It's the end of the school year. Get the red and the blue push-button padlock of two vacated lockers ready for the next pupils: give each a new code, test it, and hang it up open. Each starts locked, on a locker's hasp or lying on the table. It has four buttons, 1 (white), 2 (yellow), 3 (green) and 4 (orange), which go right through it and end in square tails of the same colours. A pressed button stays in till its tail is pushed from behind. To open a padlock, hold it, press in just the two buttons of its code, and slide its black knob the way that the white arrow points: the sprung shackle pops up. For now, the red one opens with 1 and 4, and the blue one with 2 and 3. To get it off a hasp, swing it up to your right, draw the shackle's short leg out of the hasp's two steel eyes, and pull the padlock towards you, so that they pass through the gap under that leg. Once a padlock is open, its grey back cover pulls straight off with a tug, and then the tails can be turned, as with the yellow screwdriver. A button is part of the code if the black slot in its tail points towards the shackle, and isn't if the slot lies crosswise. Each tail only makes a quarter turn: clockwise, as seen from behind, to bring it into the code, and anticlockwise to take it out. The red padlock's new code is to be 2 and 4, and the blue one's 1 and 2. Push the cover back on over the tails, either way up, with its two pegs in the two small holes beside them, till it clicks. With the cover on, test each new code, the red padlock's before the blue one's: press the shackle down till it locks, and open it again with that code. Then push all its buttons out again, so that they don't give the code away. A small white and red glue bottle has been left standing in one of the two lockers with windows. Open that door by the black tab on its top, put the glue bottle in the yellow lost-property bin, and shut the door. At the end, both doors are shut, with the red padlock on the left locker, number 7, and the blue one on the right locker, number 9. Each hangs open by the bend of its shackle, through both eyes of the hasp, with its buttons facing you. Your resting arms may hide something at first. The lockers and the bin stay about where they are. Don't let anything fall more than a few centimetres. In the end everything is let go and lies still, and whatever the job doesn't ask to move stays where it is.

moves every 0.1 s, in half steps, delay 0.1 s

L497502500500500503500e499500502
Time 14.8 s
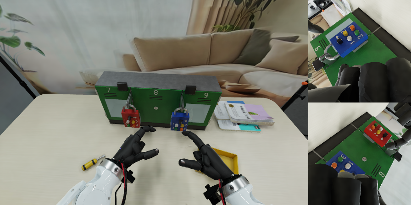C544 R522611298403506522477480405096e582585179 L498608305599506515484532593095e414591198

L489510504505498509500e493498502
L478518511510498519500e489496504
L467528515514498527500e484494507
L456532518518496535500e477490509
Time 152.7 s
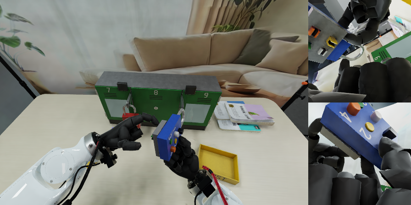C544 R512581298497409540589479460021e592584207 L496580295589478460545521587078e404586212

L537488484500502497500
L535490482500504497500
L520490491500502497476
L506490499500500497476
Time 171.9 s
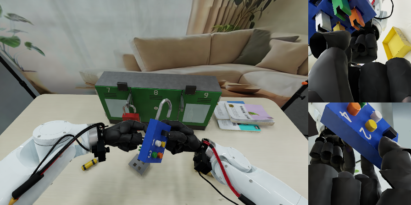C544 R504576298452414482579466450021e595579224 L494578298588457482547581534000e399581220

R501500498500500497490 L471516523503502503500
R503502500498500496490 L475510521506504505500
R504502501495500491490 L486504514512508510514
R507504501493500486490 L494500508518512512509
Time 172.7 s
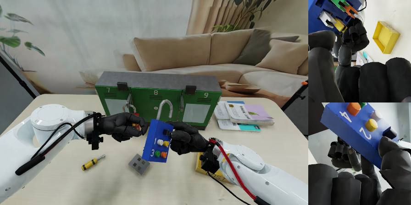C544 R507579299438422490572450452021e602573222 L490580301589476462541580545014e395575229

R513510503490504481490 L501492496526518522512
R513510503490504481490 L501492496527518520509
R512510505491504482490 L501494496526518522512
R510510503491504482490 L501494493526518522509
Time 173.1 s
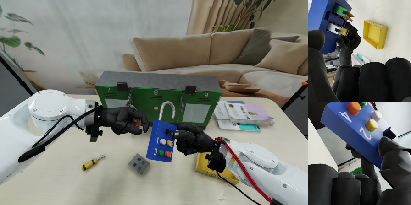C544 R510581301429430497563438453021e607568220 L490579301586496450535576554026e394571235

R510508503491504482490 L499492492526518522511
R511508506494504482490 L499494492526518522509
R511510506494504482490 L498496493526518522512
R509510505494506482490 L496496492523518522509
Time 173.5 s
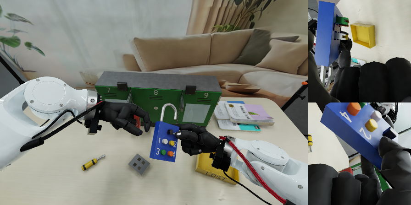C544 R512584302420440504552427456021e611563220 L489578300578521441530570564041e393566240

R506510505493506484490 L498496490523520522512
R505510507491504482490 L498498490526520522509
R505510507491504482490 L498498490526518522511
R505508507494506482490 L499498489525518523509
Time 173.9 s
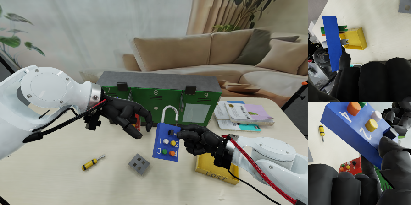C544 R514588304412454512538417459021e613559219 L488578298563547437528561574058e393561245

R501510506494506482490 L500500490525520523512
R499510504493506484490 L502500488525522520509
R498510506494504485490 L503500487525522520511
R495510506494504482490 L505500488525520520509
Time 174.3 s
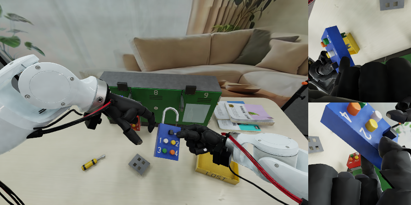C544 R515591306408467519524411462021e614557220 L488578296545567441529552580072e393557249

R493510505494504482490 L507502488523520519512
R489506501495504488490 L507502488520518517509
R489504501496502492490 L505502491515514513500
R486504499496502492490 L506502492514514511509
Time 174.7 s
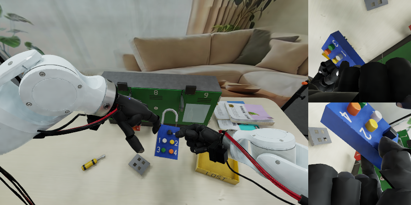C544 R515594307405479524512407465021e614557221 L488579295528581448533543584085e394554252

R486506501496502489490 L509504492515516513508
R484506500496502489490 L510504490517516511500
R488500498 L506502492509508505500
R491496495 L502500494
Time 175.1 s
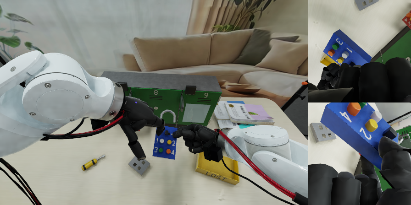C544 R514596308405487527504406467021e613558223 L489579294517588455538536585092e396553254

R495498496
R497498497
R497498497
R497500497
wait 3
L505526497
L510550490
L508546491
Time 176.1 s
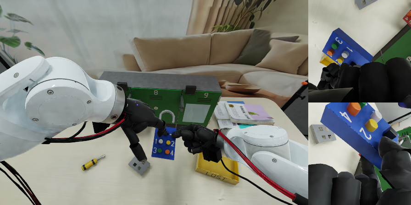C544 R513596308404487527504405468021e612559223 L490582293517588456538535585093e396554254

L503528497
L501518506
L501518506
L500498497
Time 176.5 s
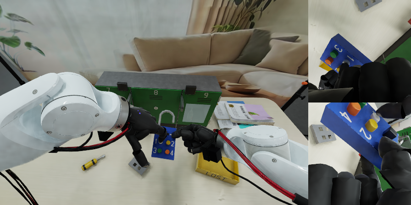C544 R513596308404487526504405468021e612559223 L491587293517588455538536585093e396556252

L500478490
R500496500500498503490 L489468491500500497500
R500496500502498504490 L477470497498498496500
R504494501505498507490 L467480499489492491496
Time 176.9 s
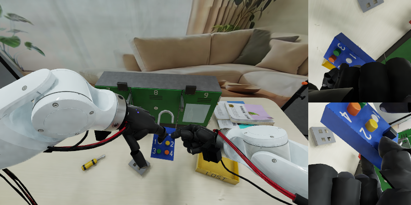C544 R512595307404485525506406467021e613559223 L489584291518587454539537585093e394555251

R507494498505498512490 L467488496483488486500
R508492496507498514490 L465494502480482483494
R508492496509496515490 L465498502477480481495
R505490497507496516490 L468500505475480480493
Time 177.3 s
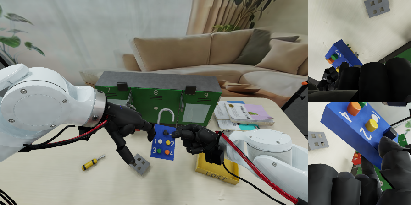C544 R512592306406474521516409463021e613558222 L483582290531578445535544583086e388554245

R507492498507496516490 L469500506474480478495
R505490497507496516490 L472500506474480478494
R505490497507496516490 L475500505474480481495
R501490496509496518490 L481498505474480481493
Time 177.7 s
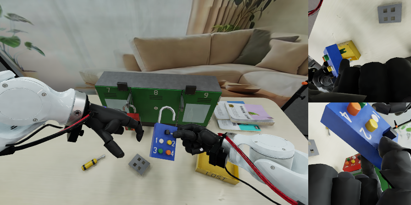C544 R512589305409461516530414458021e613559220 L477581290551559438532554578076e384555237

R500490497509496518490 L484498507475480480500
R500492497507496516490 L485500509475480480494
R500492497507496516490 L488500508474480481500
R498492496509496518490 L491498508474480481494
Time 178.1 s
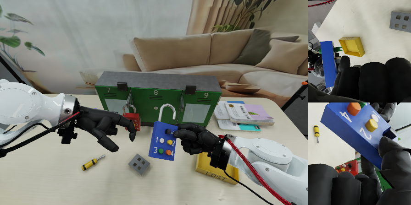C544 R511586303415448509543422454021e612561220 L475580291567538436531564571065e382556232

R497492495509496518490 L494498508475480480500
R495494493507494516490 L498500509475480480494
R495492493507494516490 L501500508474480481495
R495492496509496518490 L504498508474480481493
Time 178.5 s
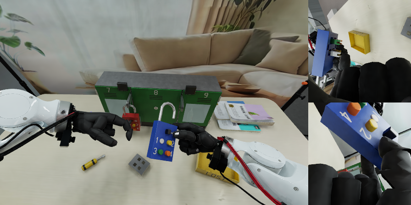C544 R510583302423437501555432452021e609565220 L474580292580515442531572562055e381557228

R494492495509496518490 L507496511474482478495
R493494496507496516490 L510498510474482478494
R493494496506496518490 L512500510475480480500
R491492495506494518490 L518498510475482480494
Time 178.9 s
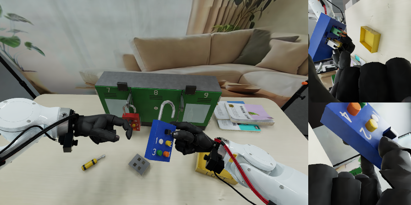C544 R509580300432427494565443450021e606570221 L476579294588492453535578552044e382561225

R491492495509494518490 L521498509474482478495
R491492498509496518490 L522498511475482480493
R490494500506498515490 L519500508480484483500
R493496499504498511490 L516498506485490487500
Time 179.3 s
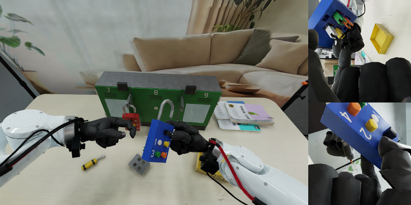C544 R506578299442419487574456449021e601575222 L480578296590472468540581543033e384565223

R496498499504498508490 L515500504488492490496
R494498501502498507490 L513498506489492491500
R494498501502498507490 L515498504489492491500
R494496501504498508490 L515498504489492491500
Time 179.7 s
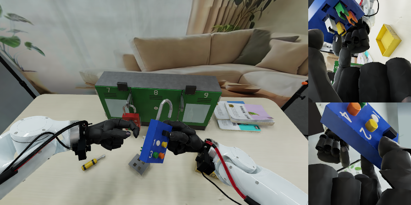C544 R505577298448416483578462450021e598578223 L483578297590463477544582538027e386568221

R497498500502498507490 L513498503491494492500
L507498501497496495500
hold
hold
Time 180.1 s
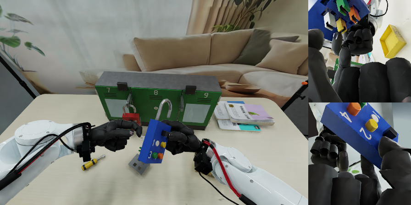C544 R504576297452414481580466450021e596579224 L485578298589458483546582535027e387570220

hold
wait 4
L518490491498502499492
L535480480500502497492
L531482479
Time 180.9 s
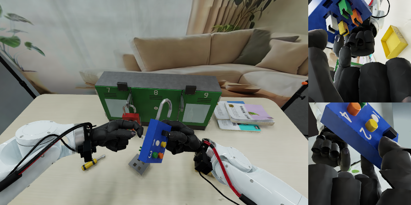C544 R505576298452414482580466450021e596579224 L487576297589457483546581535020e388571220

L518492484
L508498494
L505500497
L503502497499502502493
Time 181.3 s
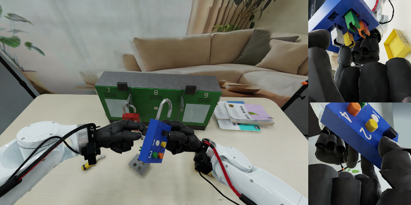C544 R505576298452414482580466450021e596579224 L491574295588456482547581536018e388572220

L501502498499502502493
hold
hold
hold
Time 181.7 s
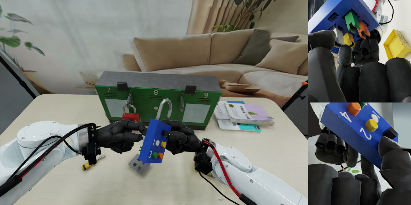C544 R505576298452414482580466450021e596579224 L491574295588456482547581535011e388572220

hold
L501502498500500500490
L500502500500500500490
hold
hold
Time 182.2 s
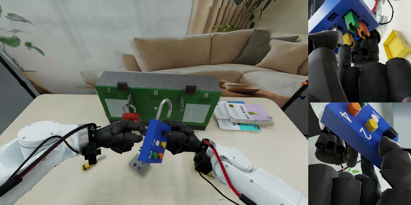C544 R504576298452414482580466450021e596579224 L491574295588456482547581535008e389572220

hold
R504502501492502506490 L504500501509492495496
R509506502484504513490 L510496503519484490497
R510508500479504516490 L512496502523482488497
R510506500479502516490 L512496502523484488497
R508506499479502516490 L513496500523484488497
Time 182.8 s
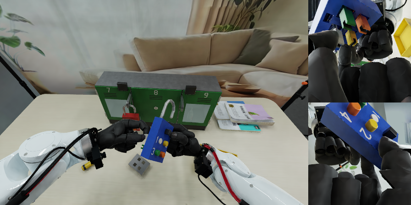C544 R506577298459409493581467452021e595580221 L493574296587453484548572551007e390575216

R510504498480502518490 L513496500525484489497
R510506498480502518490 L513496500525486489497
R510504498479504516490 L513496500525486489497
R508504496479504516490 L512498502525486489497
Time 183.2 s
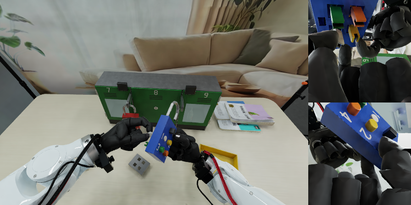C544 R509579299471405508584470456021e594582217 L495572296585449485546556569007e394579212

R508506496479502516490 L512498502523486491497
R507504498480502518490 L513498503525486492497
R507504498482502516490 L513498503526486490497
R507504495479502516490 L512498502526488490497
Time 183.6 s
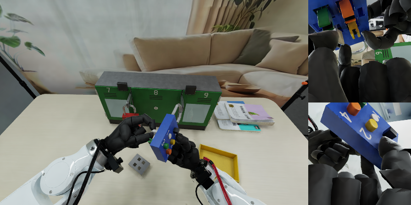C544 R510580298482404523587474458021e593583213 L498571297583447483541538583007e400584210

R507502495479504516490 L510498503525488492497
R507502495479504516490 L512498505526488493497
R507502495480502518490 L512498505528490492497
R504500495490502510490 L507500504515494494515
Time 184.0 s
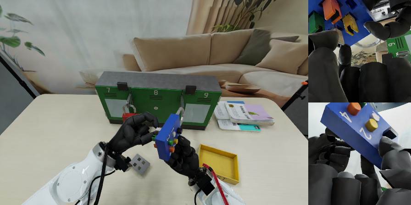C544 R512581298494408538589478460021e593584209 L500571297582446479535518592007e406588210

R498498496 L502500504504498498515
R498496496 L499500502500498500507
hold
hold
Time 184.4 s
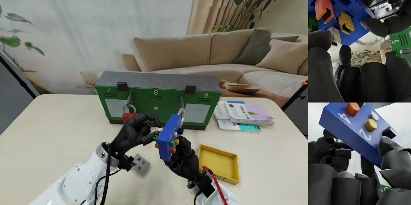C544 R512581298497409541589479460021e592584207 L501571298582446478534514593015e409589210

hold
L491500505
L484502507
L480504509
L482504509
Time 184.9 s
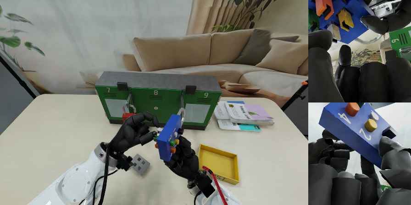C544 R512581298497409541589479460021e592584207 L499571298581446478534514593015e408589210

L484504510
L485502509
L485502509
L488502505
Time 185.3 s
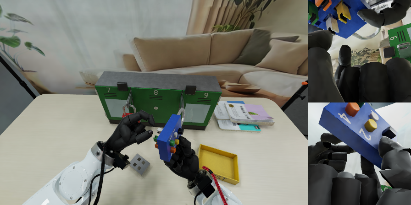C544 R512581298497409541589479460021e592584207 L496572300581446479534514593015e407588210

L493502505
L497500503
hold
hold
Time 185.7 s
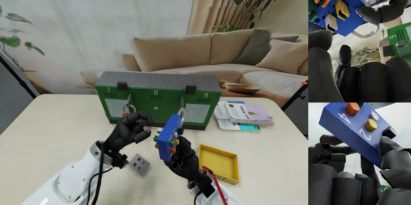C544 R512581298497409541589479460021e592584207 L495572300581446479534514593015e406588211

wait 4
L498516499507502514505
L498532499517506527505
L497540500519506531507
L497540500519504531505
L497540500517504532506
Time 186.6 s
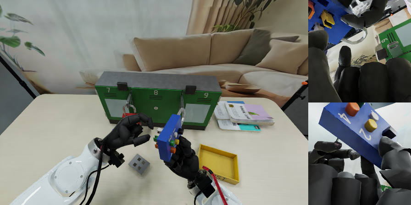C544 R512581298497409541589479460021e592584207 L495579300589464471535509593022e404586214

L497540500517506532505
L496540499519506531507
L496542499517506530505
L494542501516504531506
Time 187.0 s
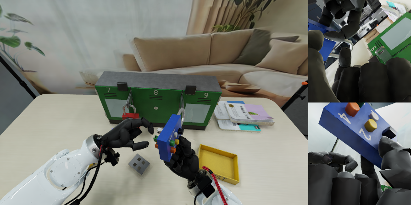C544 R512581298497409541589479460021e592584207 L494587300593490464537505593029e401584216

L494540501517504532505
L494540501519506531507
L496538499519506531505
L494540501517506532506
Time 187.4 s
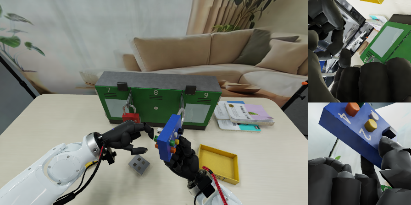C544 R512581298497409541589479460021e592584207 L493594300591514461539502592035e399582219

L492540501516506531505
L492538501517506530507
L492538501519506531505
L493536502519506531506
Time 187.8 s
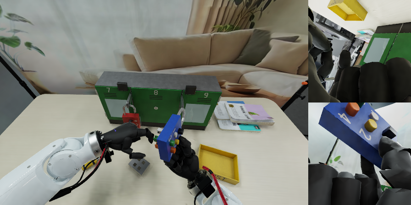C544 R512581298497409541589479460021e592584207 L491604300582542462543499590043e397580221

L492538504519504531505
L490538502519504531507
L490536500517506530505
L490534502517506530506
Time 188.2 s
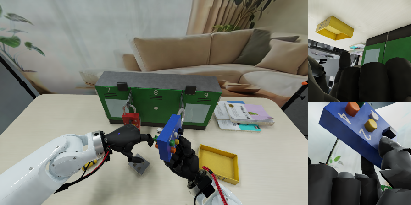C544 R512581298497409541589479460021e592584207 L489612302568565467546497589051e396578223

L489536504517506532505
L490534502517506532507
L490532502517506530505
L489532504517506530506
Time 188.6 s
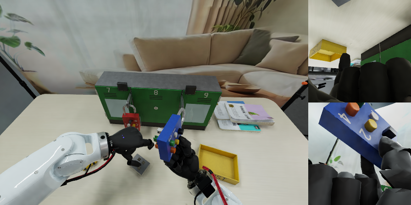C544 R512581298497409541589479460021e592584207 L486619303552581473550497587057e395577224

L487534503519506531505
L489532504519506531507
L490532502517506530505
L497516500510504516500
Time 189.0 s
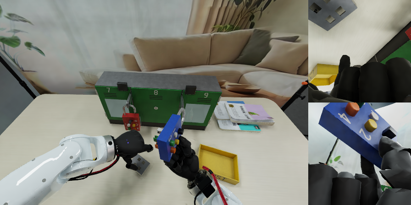C544 R512581298497409541589479460021e592584207 L482627304528595485554497584066e395577226

L498514499507504514505
L492518504510504519505
L497518500510504519500
L501510498507502511500
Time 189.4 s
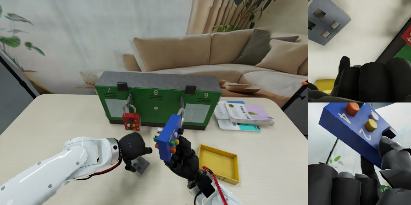C544 R512581298497409541589479460021e592584207 L480631305514599492557499582070e396577227

L501508498505502507505
L497510500507502511505
L497512500507502514500
L500510500508504512500
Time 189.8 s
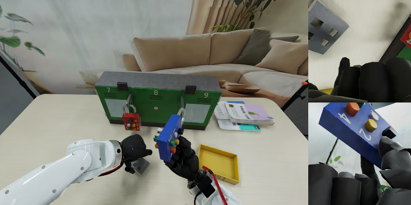C544 R512581298497409541589479460021e592584207 L479633306506600496558500582074e396577228

L500510500507504511500
L501506498503502505500
L504502498
hold
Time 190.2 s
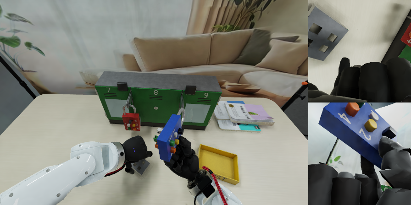C544 R512581298497409541589479460021e592584207 L479634306500600500559500581074e397577228

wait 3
L502518501
L499534502
L496546499
L497546497497500500500
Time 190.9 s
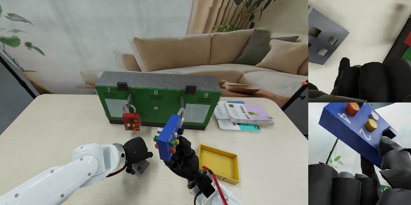C544 R512581298497409541589479460021e592584207 L479638307500600501559499581074e398578228

L497530497
L500512497497498500477
L504502495500500500477
L504502495500500500460
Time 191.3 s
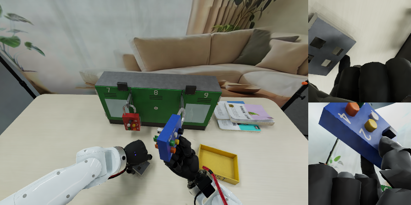C544 R512581298497409541589479460021e592584207 L479643307500600500559500581059e399579228

L501502496500500500460
L500502497500500500460
L500502497497500500460
hold
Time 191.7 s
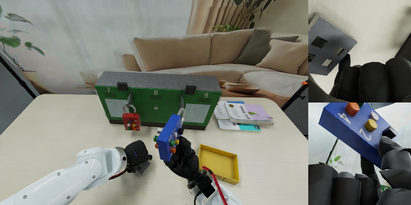C544 R512581298497409541589479460021e592584207 L480643306500600500559500581054e399579228

L498472499
L497442500
L501450506
L501480506
